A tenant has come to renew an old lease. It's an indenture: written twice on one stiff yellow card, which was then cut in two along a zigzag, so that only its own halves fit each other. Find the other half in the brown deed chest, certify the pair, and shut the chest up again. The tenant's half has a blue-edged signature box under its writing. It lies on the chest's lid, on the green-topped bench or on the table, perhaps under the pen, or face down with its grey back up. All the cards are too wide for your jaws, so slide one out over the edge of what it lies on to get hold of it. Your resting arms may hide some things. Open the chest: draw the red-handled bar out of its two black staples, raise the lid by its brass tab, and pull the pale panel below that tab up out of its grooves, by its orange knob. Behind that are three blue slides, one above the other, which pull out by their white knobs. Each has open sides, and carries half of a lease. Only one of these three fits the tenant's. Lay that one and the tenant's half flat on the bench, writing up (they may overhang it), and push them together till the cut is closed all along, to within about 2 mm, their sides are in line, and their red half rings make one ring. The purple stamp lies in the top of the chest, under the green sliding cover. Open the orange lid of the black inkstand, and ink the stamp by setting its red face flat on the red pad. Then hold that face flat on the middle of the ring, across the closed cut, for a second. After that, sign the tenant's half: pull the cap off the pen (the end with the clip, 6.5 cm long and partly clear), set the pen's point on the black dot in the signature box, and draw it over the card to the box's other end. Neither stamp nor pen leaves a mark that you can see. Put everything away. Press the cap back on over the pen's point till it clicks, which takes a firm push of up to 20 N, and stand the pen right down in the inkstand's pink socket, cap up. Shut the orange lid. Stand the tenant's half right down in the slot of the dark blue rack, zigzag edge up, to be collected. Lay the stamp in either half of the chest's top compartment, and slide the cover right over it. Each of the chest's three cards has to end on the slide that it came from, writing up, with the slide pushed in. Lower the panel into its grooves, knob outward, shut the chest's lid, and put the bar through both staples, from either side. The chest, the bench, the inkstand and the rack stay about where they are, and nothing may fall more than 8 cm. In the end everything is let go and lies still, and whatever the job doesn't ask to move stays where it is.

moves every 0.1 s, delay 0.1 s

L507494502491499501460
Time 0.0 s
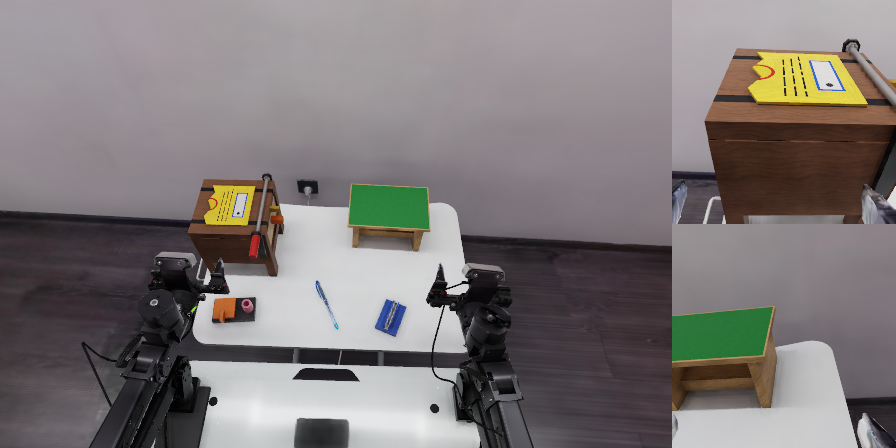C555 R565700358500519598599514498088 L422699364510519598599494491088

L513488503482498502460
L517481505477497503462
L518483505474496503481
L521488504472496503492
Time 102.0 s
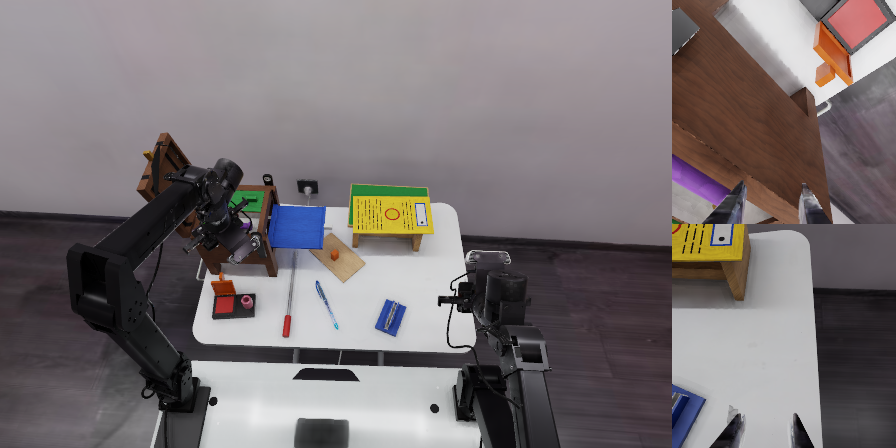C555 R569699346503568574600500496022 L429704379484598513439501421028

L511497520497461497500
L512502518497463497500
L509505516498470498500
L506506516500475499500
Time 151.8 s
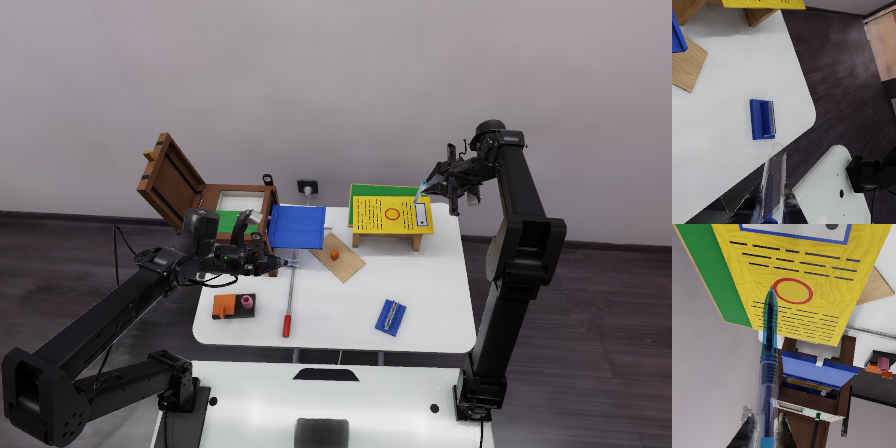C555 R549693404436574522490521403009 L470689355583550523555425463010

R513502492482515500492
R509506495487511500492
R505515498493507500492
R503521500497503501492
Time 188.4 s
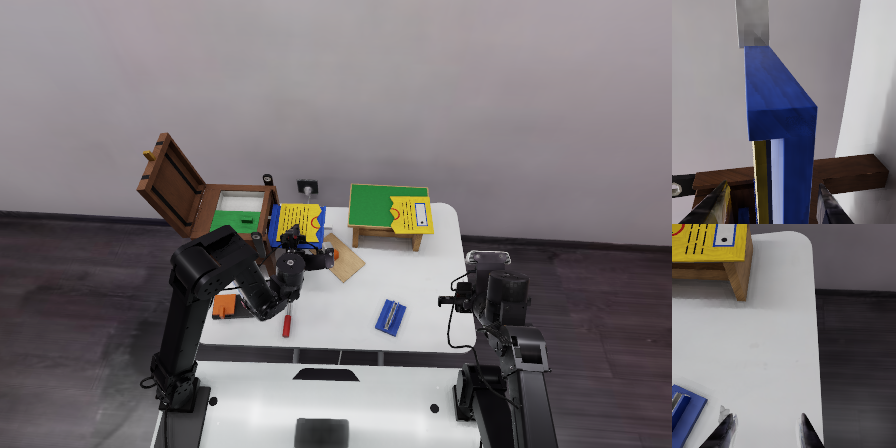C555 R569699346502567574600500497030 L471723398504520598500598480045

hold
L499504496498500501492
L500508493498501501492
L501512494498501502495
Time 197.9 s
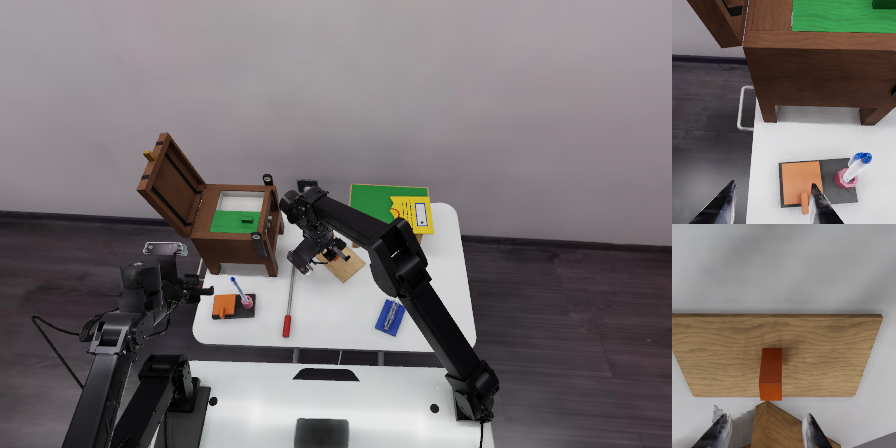C555 R492738392518597518431499572035 L416698352503567574600499498037

R502502500
R501502500
hold
hold
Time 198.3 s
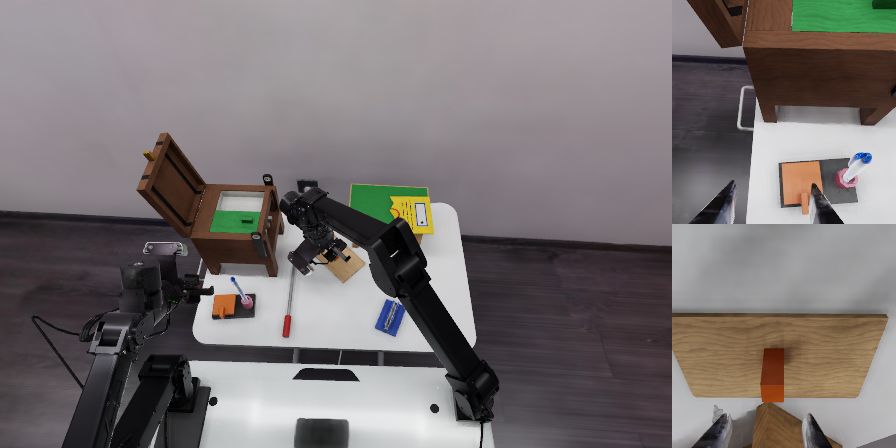C555 R492739392519597518431500572035 L416698352503567574600499498037

hold
R502509505
R503519511501500501500
R504523511
R503522508
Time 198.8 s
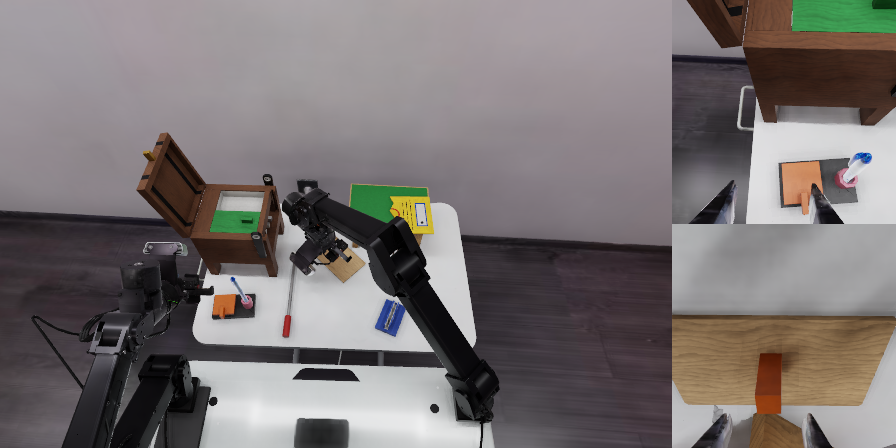C555 R494743394519597518431500573035 L416698352503567574600499498037

R501519505
R501519504
R502513501500500500500
R502506498499501500500
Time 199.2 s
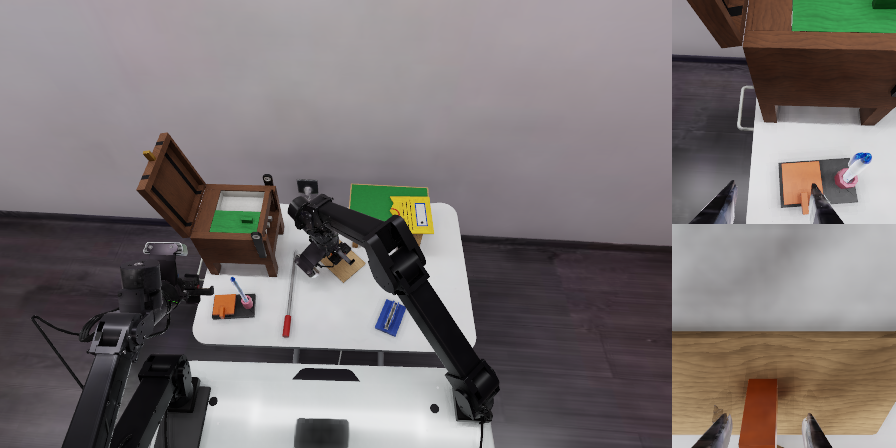C555 R495750396519597518431500573035 L416698352503567574600499498037

R501501498
R500501498
R500501498499500500464
R500500498499500500464
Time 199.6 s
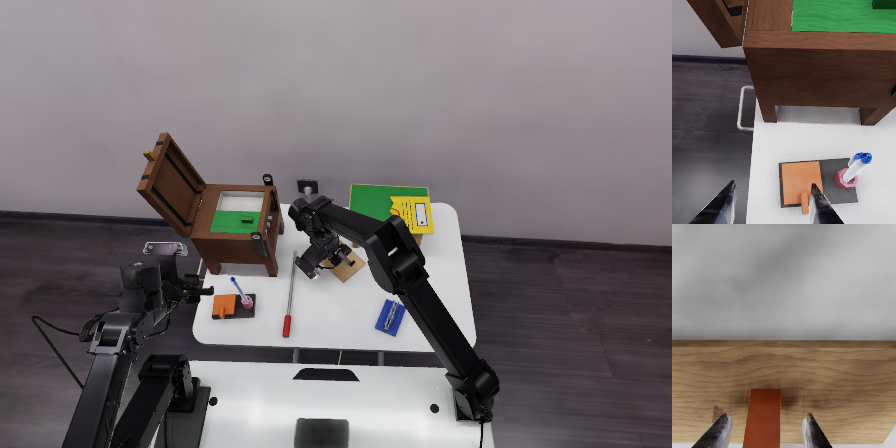C555 R495751395519597518431500573029 L416698352503567574600499498037

R499500499500500500478
R499500499500500500487
R499500499500500500487
R500500500500500500487
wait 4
R501494498499500500490
R503488496498500499490
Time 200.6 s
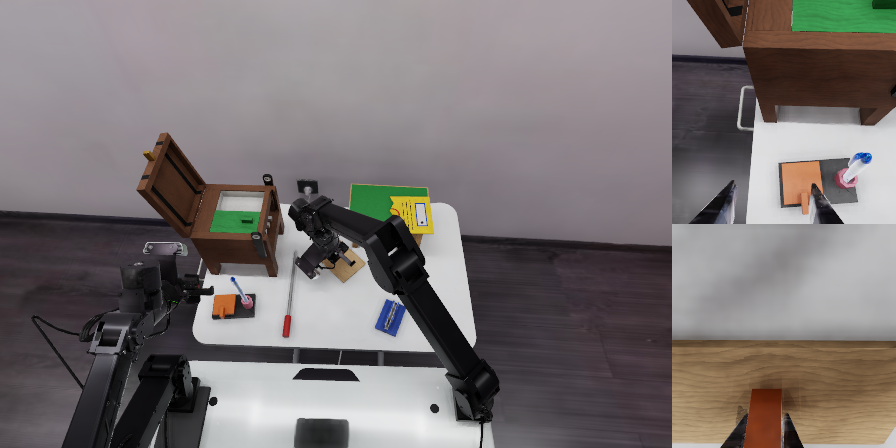C555 R496751395519597517431501573014 L416698352503567574600499498037

R499474496497502503490
R494460497497503507490
R485452500494507517490
R480453502492510523490
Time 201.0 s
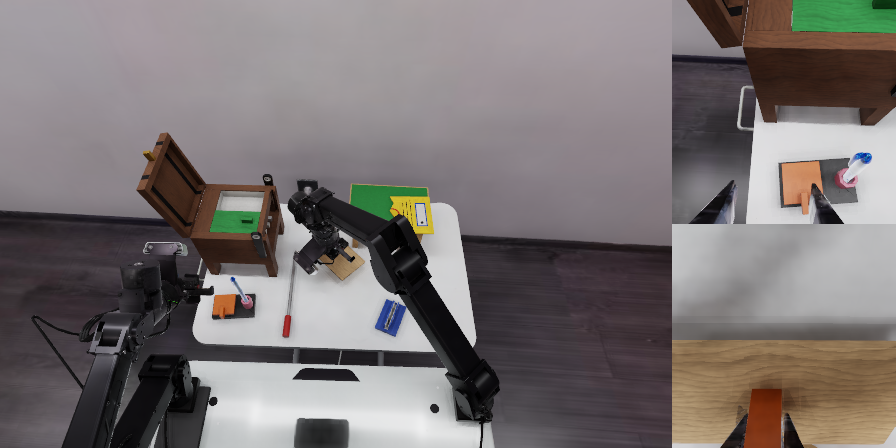C555 R494742394515598513433501574014 L416698352503567574600499498037

R475455501488513530490
R471453500486514534490
R464448504486514539490
R461445508488514541490
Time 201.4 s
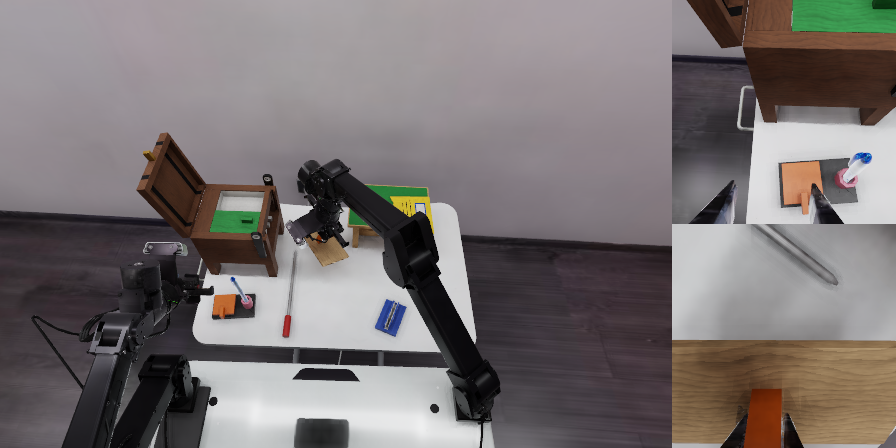C555 R485726396480598500449490585014 L416698352503567574600499498037

R461444506488514541490
R462442504487514541490
R465444503486513539490
R467446503487512537490
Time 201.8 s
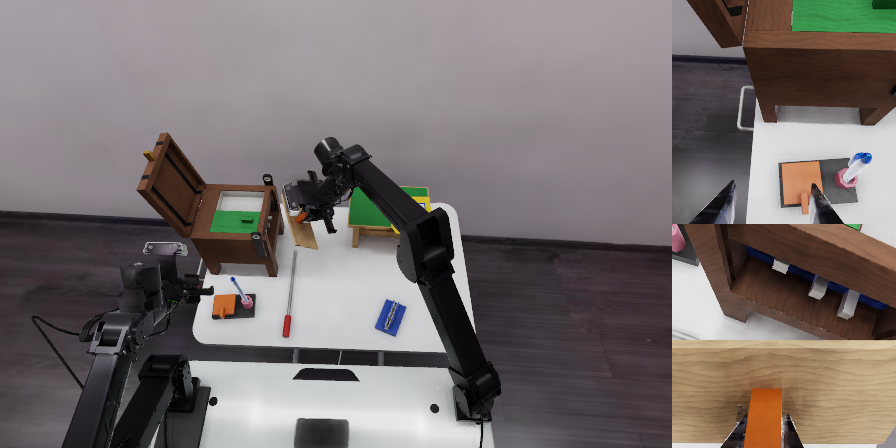C555 R474709399437577495474485595014 L416698352503567574600499498037

R471451503489510533490
R475453503492508530490
R479457503493507526490
R481459502494506524490
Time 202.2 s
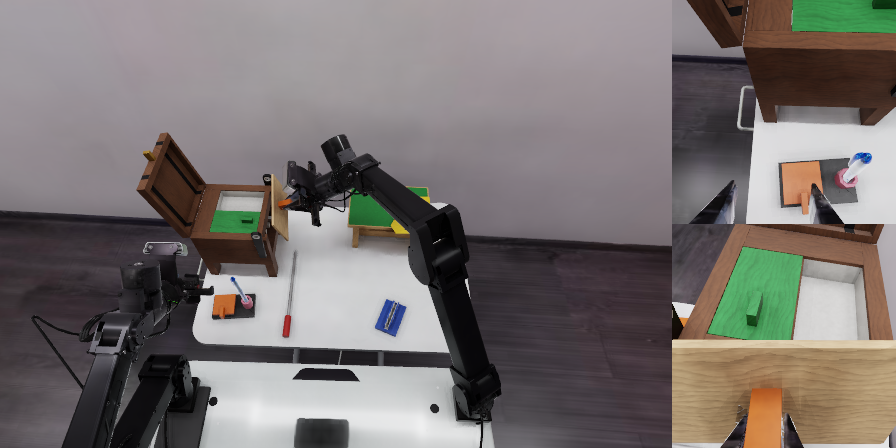C555 R465697400413550498493493599014 L416698352503567574600499498037

R483464502495505521490
R485468501496504519490
R486484502499503513490
R486497503501502508490
